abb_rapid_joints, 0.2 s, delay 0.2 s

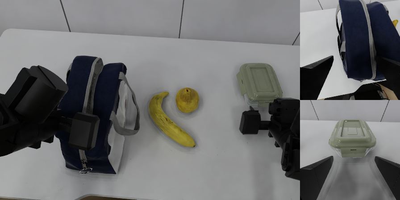R joints -13 104 26 49 -15 -7, 400 -355 35, 89 5 -45, 5 -100 -1, 86. L joints -46 66 62 -52 -22 -28, 247 143 197, 63 -11 -77, -19 -98 -1, 86. Camera -32 -49 673, 57 3 -82, 6 -100 0
T_ROB_R: MoveAbsJ [-13.1,103.5,26.1,49.3,-14.6,-7.0], vmax, fine, tool0;
T_ROB_R: g_MoveTo 86.0;
T_ROB_L: MoveAbsJ [-46.3,66.4,61.6,-51.6,-22.1,-28.3], vmax, fine, tool0;
T_ROB_L: g_MoveTo 86.0;

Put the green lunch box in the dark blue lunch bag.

T_ROB_R: MoveAbsJ [-11.7,114.9,29.3,63.9,-14.2,-5.1], vmax, fine, tool0;
T_ROB_L: MoveAbsJ [-46.4,65.7,54.4,-45.5,-22.3,-29.1], vmax, fine, tool0;
T_ROB_L: g_MoveTo 79.0;
